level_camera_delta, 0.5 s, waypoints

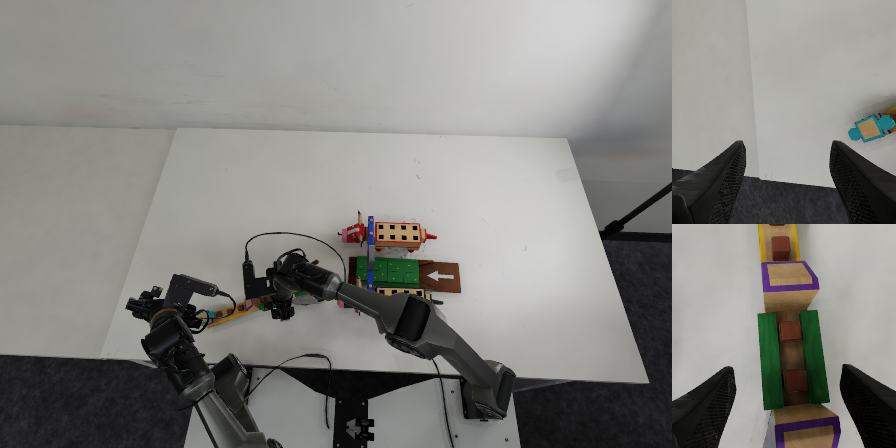R -163 921 290, -30 95 5, -20 -12 97, 76. L -382 784 235, -45 74 50, 81 58 -13, 60. Camera 996, -1 88 48, 100 1 0

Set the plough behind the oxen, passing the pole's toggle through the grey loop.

R495510502501499501501 L500500500500500500499
